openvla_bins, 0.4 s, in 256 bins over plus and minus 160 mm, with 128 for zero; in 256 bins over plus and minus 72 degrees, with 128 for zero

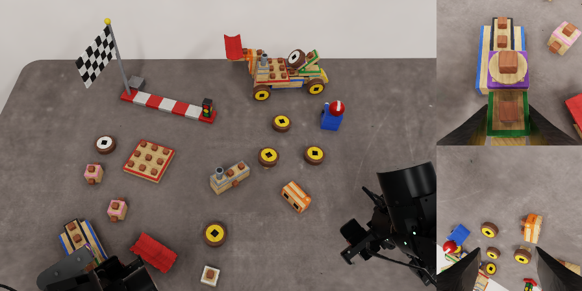R 256 118 578, 4 7 100, -78 63 -1, 49. L -229 238 619, -38 -4 93, 82 -48 31, 31. Camera 714, 0 -58 -81

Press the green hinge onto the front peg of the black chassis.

153 161 164 117 127 142 144 129 128 128 128 128 128 55
